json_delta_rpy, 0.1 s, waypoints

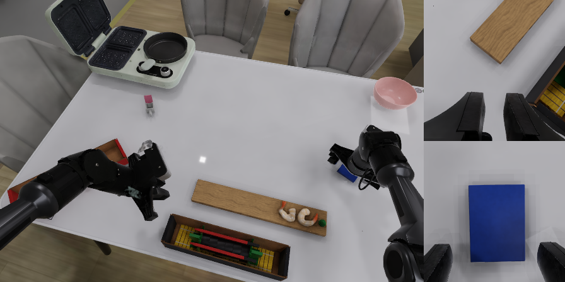R 525 -305 30, 27 -16 -95, -51 -86 0, 71. L 318 169 119, 28 -42 -86, -83 -56 0, 13. Camera 105 -3 695, 54 12 -83, 22 -97 0

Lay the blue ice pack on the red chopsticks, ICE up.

{"right": {"position": {"x": 1.0, "y": -2.3, "z": -10.8}, "rotation": {"roll": 0.7, "pitch": 1.0, "yaw": -0.1}, "grip": 0.87}, "left": {"position": {"x": -0.2, "y": -0.3, "z": -0.5}, "rotation": {"roll": 0.2, "pitch": 0.1, "yaw": -0.7}}}
